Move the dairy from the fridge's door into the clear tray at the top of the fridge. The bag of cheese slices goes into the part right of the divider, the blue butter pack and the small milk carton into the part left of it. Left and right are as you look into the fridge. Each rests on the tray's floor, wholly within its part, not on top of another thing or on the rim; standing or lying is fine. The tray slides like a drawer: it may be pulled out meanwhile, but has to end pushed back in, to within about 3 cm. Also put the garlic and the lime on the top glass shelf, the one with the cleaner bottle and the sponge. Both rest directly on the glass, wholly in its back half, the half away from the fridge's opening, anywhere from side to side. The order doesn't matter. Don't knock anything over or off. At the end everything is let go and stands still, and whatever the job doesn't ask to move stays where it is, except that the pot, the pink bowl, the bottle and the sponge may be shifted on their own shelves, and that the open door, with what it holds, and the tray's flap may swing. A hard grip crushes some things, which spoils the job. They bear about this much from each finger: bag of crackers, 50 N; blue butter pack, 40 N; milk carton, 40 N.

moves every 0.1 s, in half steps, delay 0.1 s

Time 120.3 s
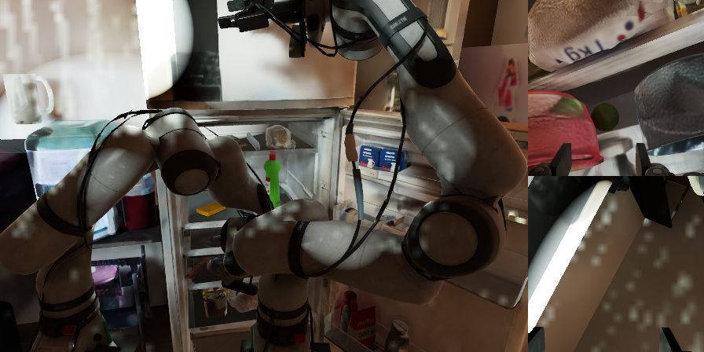C518 R478477443403512521487547413089e576563359 L493681525509555583404483521054e459546423

L515536529499496488500e522546514
L515536527499498490500
L515530527499500494500
L515524525
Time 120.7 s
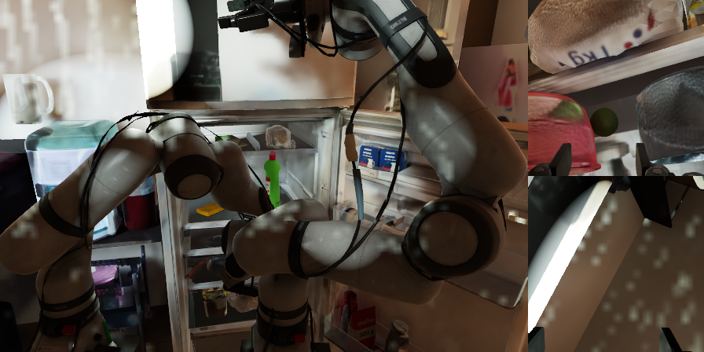C518 R478477443403512521487547413089e576563359 L493684526509555583402488518054e460549423

L515520525
L514516523
L512516523
L510516521
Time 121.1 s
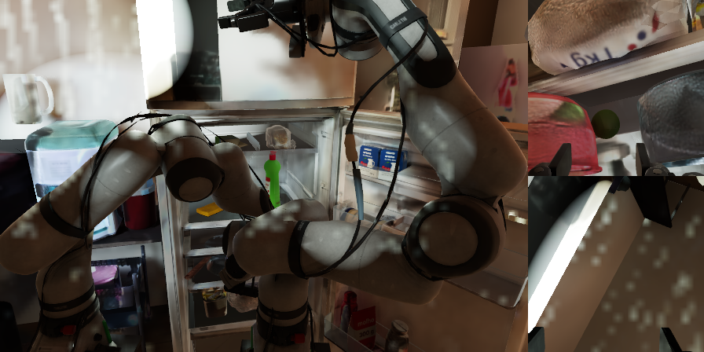C518 R478477443403512521487547413089e576563359 L493685527509555583402489518054e461550424

L506512515
L505508508
L504502502
L504498496
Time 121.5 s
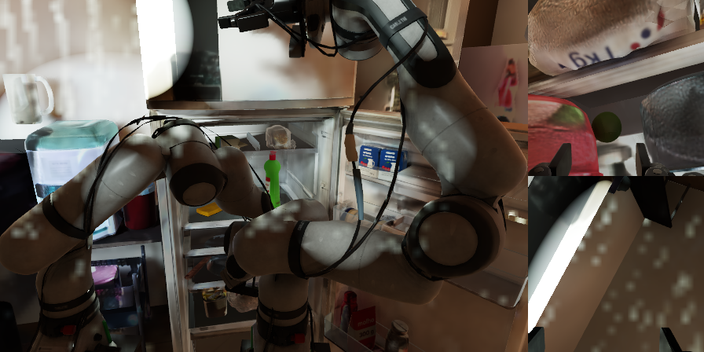C518 R478477443403512521487547413089e576563359 L494687529510555583402489519054e462553425

L502496496
L500496496
L498496496
L498496496
L498496496
L498496496
L498496496
L498496496
L498496496
L498494496
L498494498
L498494498
L498496498
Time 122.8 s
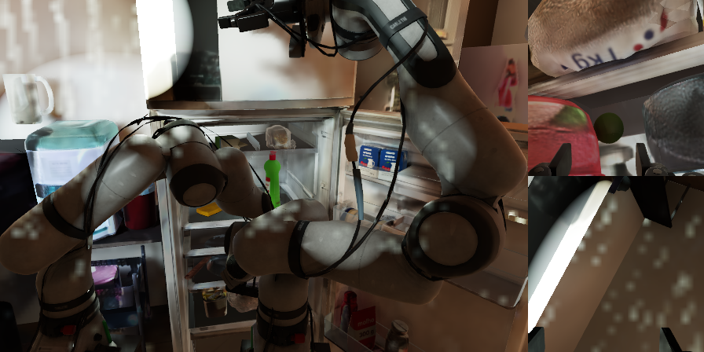C518 R478477443403512521487547413089e576563359 L495687529510555583402489519054e462553425

hold
hold
hold
hold
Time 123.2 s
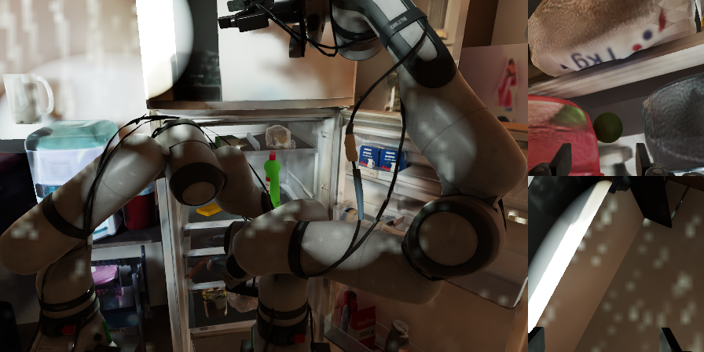C518 R478477443403512521487547413089e576563359 L494687529510555583402489519054e462553425

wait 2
L500494504504490485460
L498490504509482473460
L497484506512474463460
L494484503514472458460
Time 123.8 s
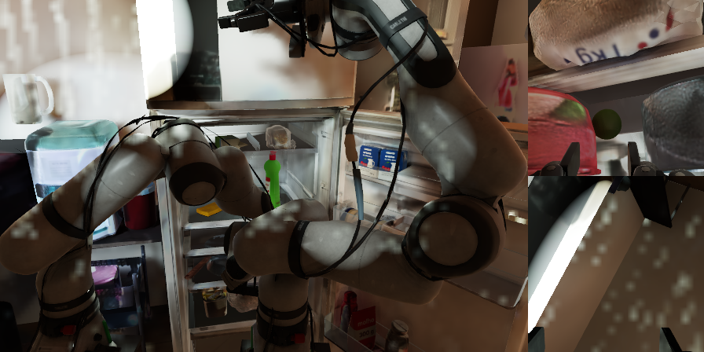C518 R478477443403512521487547413089e576563359 L494686529510553584401496514037e462553425

L492482501515470456468e509510471
L490480499515470454478e511512467
L490480501515470452487
L488482503517472452500
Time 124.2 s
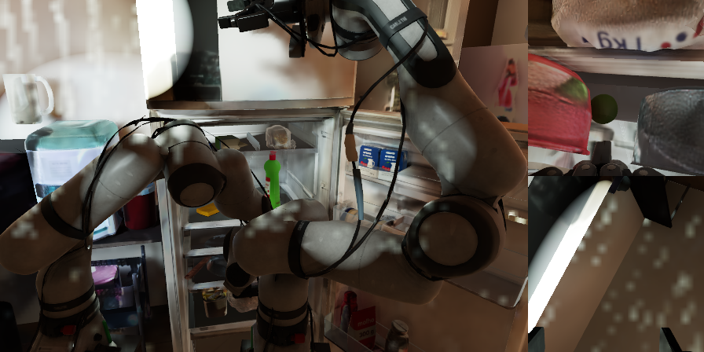C518 R478477443403512521487547413089e576563359 L494683529510545589402521500000e462553422

L485484508517472452500
L481488510517474452500
L481494510515476450500e515530472
L481498510515478448500e517534470
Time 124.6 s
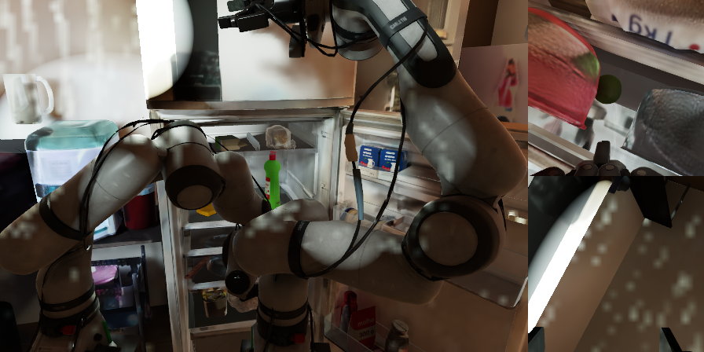C518 R478477443403512521487547413089e576563359 L493680529509538592410542492000e463553420

L481500512515482448500
L483500514515484448500
L482504518515486448500
L484506520512488446500
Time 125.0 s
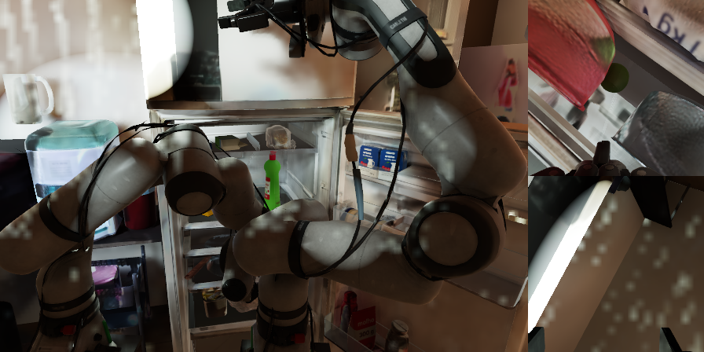C518 R478477443403512521487547413089e576563359 L491679530510531595425565486000e464555417

L488514519510492447500e522556480
L490522517510496447500e522562480
L494530519510500447500
L498534522510502447500
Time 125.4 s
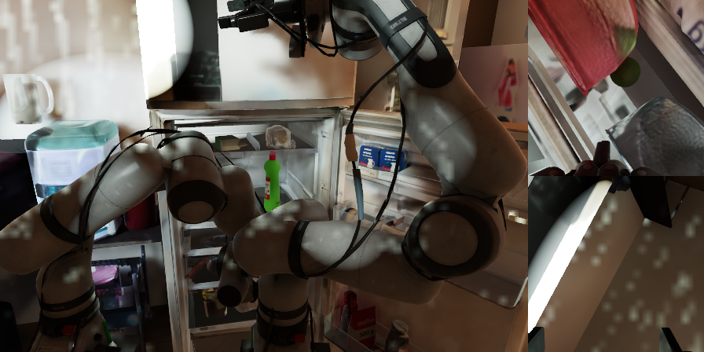C518 R478477443403512521487547413089e576563359 L489680531512525596447583485000e465559416

L503544526508506445500
L509554531506508445500e526600495
L513558545507510449500e525610505
L515558561507510453500
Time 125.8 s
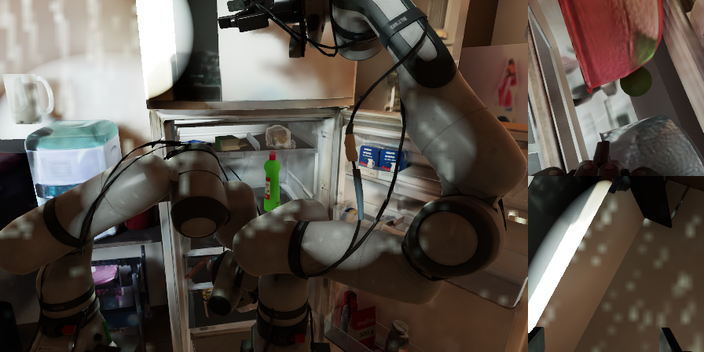C518 R478477443403512521487547413089e576563359 L488683534519518596472595488000e468567416

L516548573508512461500
L513540581507510469500
L509532586508508477500
L509526584508508481500e502584538
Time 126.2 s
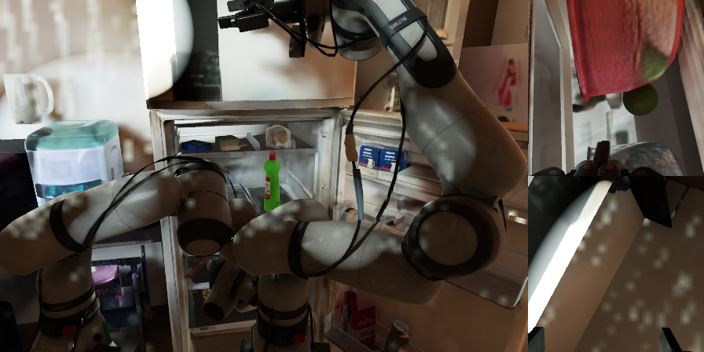C518 R478477443403512521487547413089e576563359 L490687541527511596490599492000e470577418

L507522582506508485500e500580536
L504524578507510487500
L490514577509508489500
L477508583509504489500
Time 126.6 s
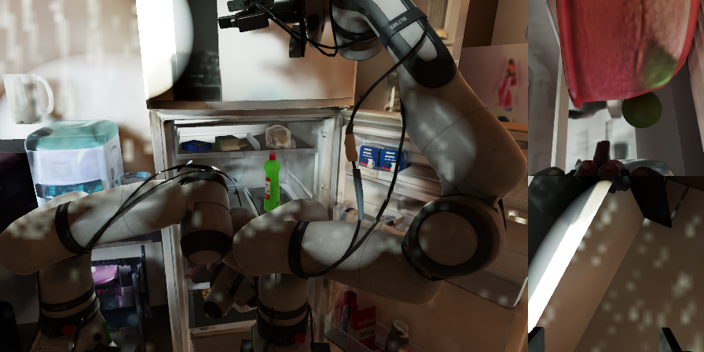C518 R478477443403512521487547413089e576563359 L492690548532508594496600493000e470584421

L500500500500500500500
L500500500
L501500494
L500500496
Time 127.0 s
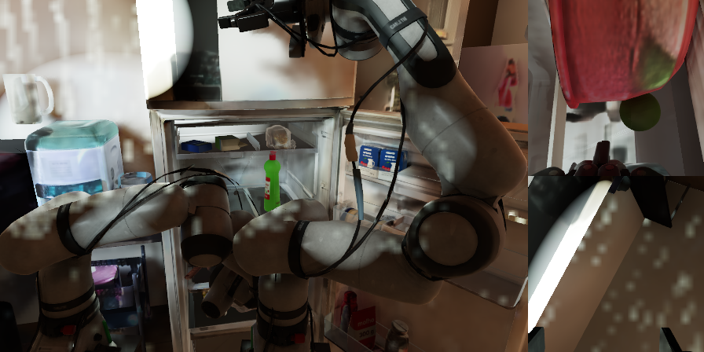C518 R478477443403512521487547413089e576563359 L492691549534507594497600493000e470586422

L496500498
L494500499
L492500501
L492500501
L492500501
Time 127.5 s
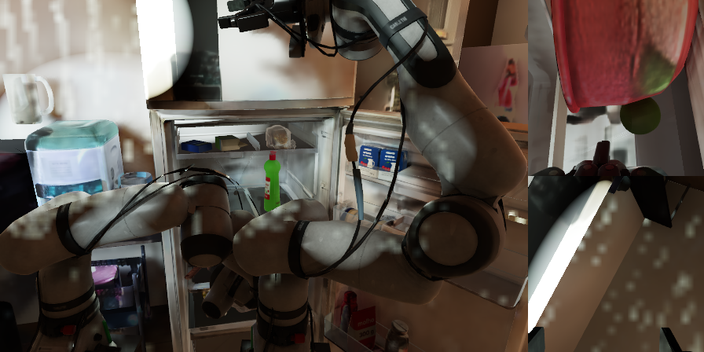C518 R478477443403512521487547413089e576563359 L493690549534507594496600494000e470586422

L494500501
L494500501
L494500501
L496500502
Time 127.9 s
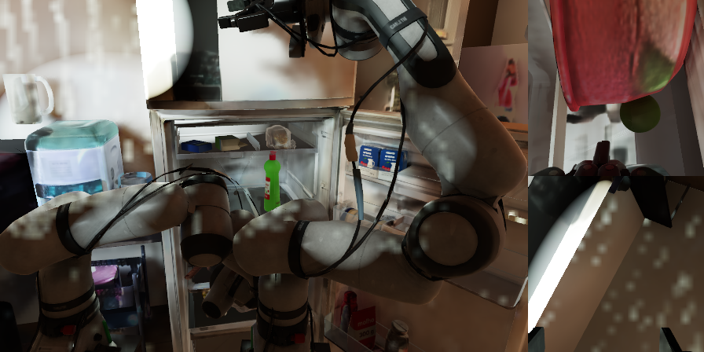C518 R478477443403512521487547413089e576563359 L492690548534508594496600493000e470586421

hold
hold
hold
L498504502502502516500
L498510502503504532500
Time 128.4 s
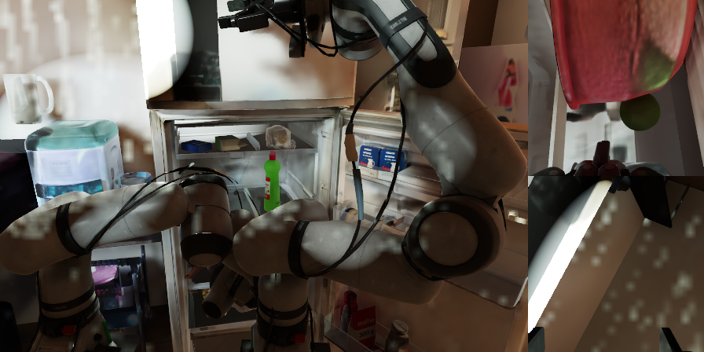C518 R478477443403512521487547413089e576563359 L492690548533508594494600494000e470585421

L500512502505506544500
L506514499505508550500
L512514497506510554500
L515516494506512556500
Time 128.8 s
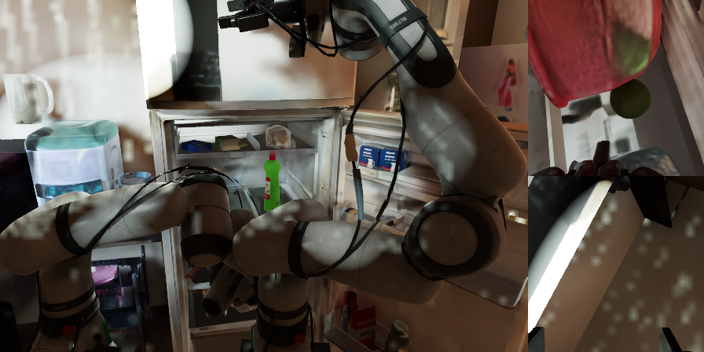C518 R478477443403512521487547413089e576563359 L490692549530512595475597496000e470585421

L516520496506512556500
L516522500506514556500
L516520518505514544500
L516518539504514536500
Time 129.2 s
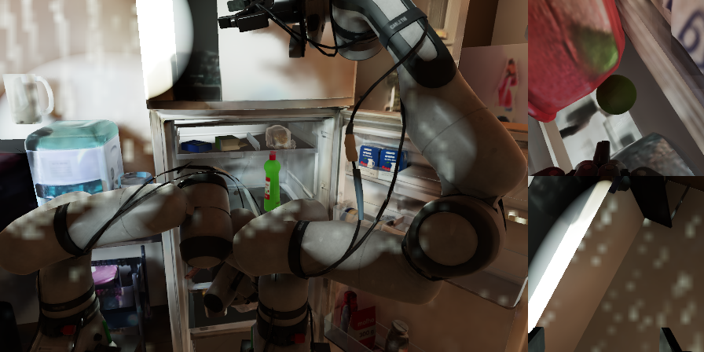C518 R478477443403512521487547413089e576563359 L490692549528518594451587499000e470585420

L511518551503512528500
L508524559503512524500
L496522555503510514500
L483520550503510506500
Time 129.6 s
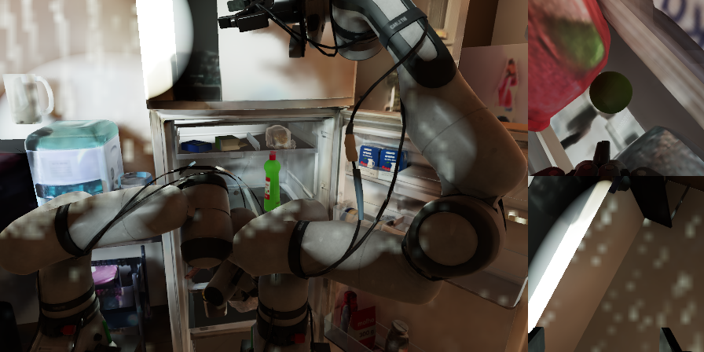C518 R478477443403512521487547413089e576563359 L489692554528520594440580501000e470586421

L476520537500508502500
L471520527500508496500e495520531
L468520521499510494500e495518529
L464518518501510492500
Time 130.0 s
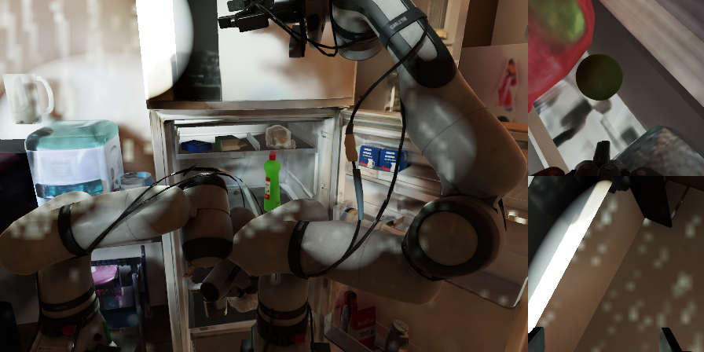C518 R478477443403512521487547413089e576563359 L485692558528520594439579501000e470587425

L473518513501508492500
L487516505501508494500
L500516502500508496500
L506516499500510498500
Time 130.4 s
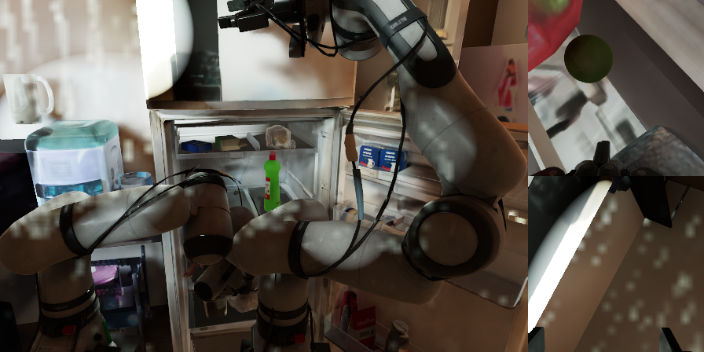C518 R478477443403512521487547413089e576563359 L480692560529519594441581501000e469587427

L526512501501512486500
L544508501501514474500
L557506504502514464500
L567506505502514460500
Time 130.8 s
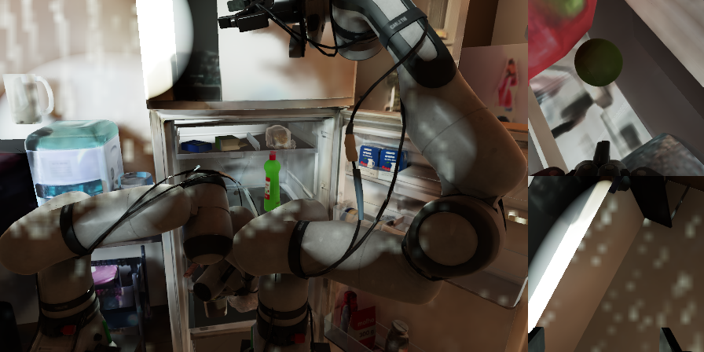C518 R478477443403512521487547413089e576563359 L483692560532517593447585503000e469588427

L571506509502514458500
L572506510502514458500e491526533
L570506513502514458500e490528537
L570504517502514460500
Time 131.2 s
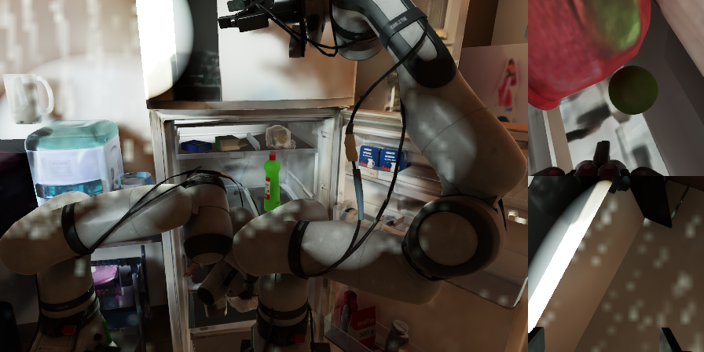C518 R478477443403512521487547413089e576563359 L492690561539508592468595506000e469589430

L559504524500514466500
L550508531499514474500
L535510524498512484500
L529514525499512488500
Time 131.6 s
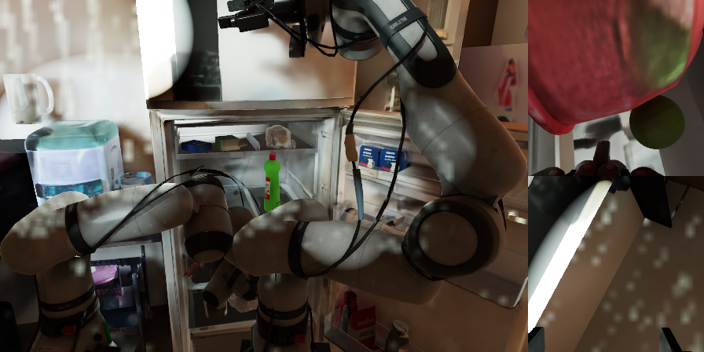C518 R478477443403512521487547413089e576563359 L497689563543503590481598506000e468590434

L527514523499512488500e488518537
L526514521499512488500e488518537
L522514518499510492500
L520514516499508492500
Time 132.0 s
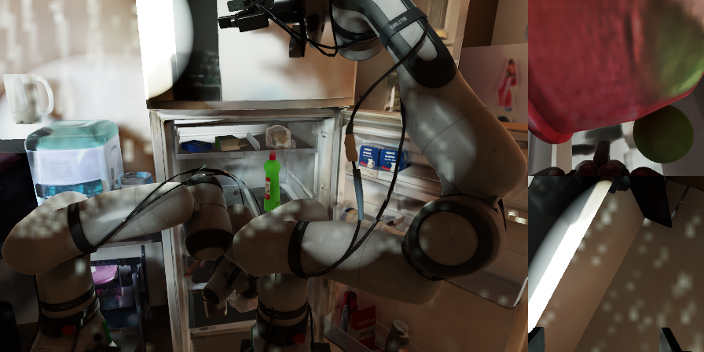C518 R478477443403512521487547413089e576563359 L499689567545502589486599505000e467591437

L522512516499508492500
L526512515499510490500
L524514516499510490500
L519514512499508492500
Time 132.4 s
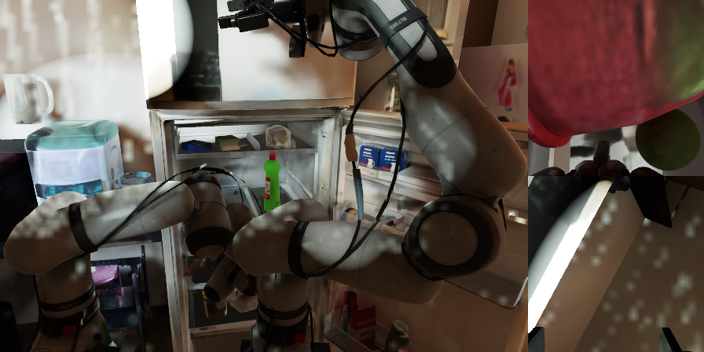C518 R478477443403512521487547413089e576563359 L500689568546501589488599505000e466591439

L517516508499508494500
L517516504500508496500
L516516502502508498500
L514516501502508498500
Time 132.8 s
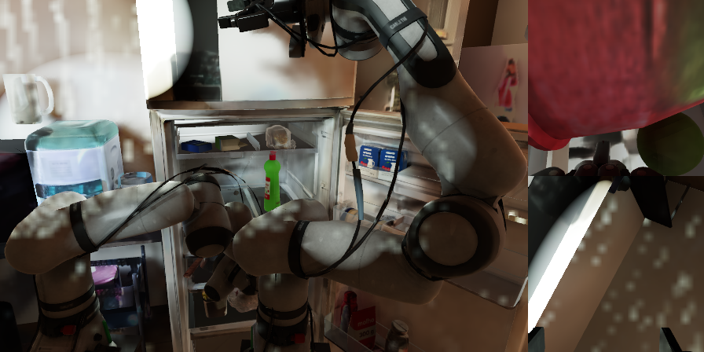C518 R478477443403512521487547413089e576563359 L501689569547501589490599504000e465592441

L514514501502506498500
L510514501500506498500e494512515
L508510503
L504504504
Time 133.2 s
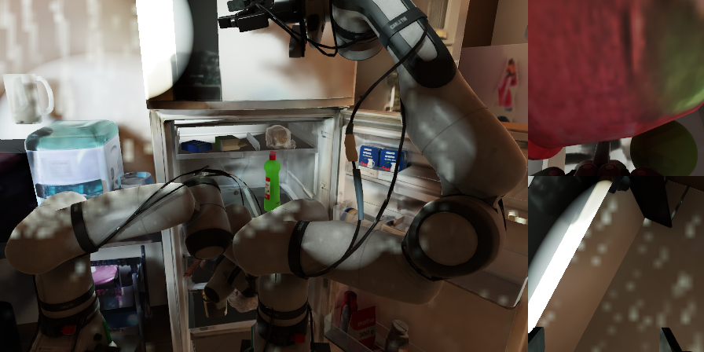C518 R478477443403512521487547413089e576563359 L502690569549501587490599505000e465593441

L500498504
L502496500
L502496498
L500498496
